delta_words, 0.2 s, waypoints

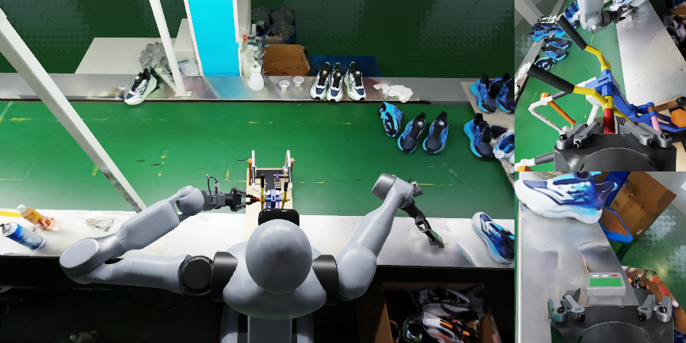R 789 1276 475, 66 47 -59, -34 -51 -79, 80. L -20 1062 545, 76 58 30, -1 47 -88, 16. Camera 1330, -1 84 54, 100 1 0

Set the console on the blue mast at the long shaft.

R right 5 down 3 near 2 tipaway 0 open 1 L right 0 close 16
